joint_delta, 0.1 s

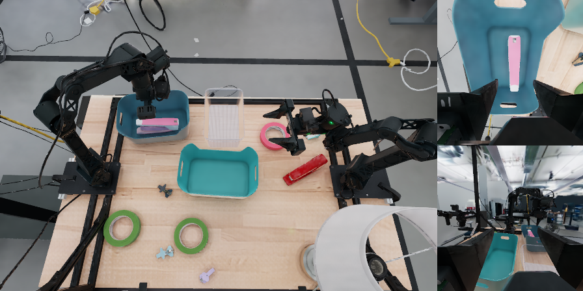R joints -40 83 16 82 -47 9, 109 -135 254, -14 98 17, 99 14 1, 79. L joints 51 99 84 -78 0 41, 234 277 164, -4 5 -100, -99 -14 4, 63. Camera -252 14 922, 41 1 -91, 2 -100 0

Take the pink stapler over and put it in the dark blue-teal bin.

R500500500500500500501 L504487525478507507501
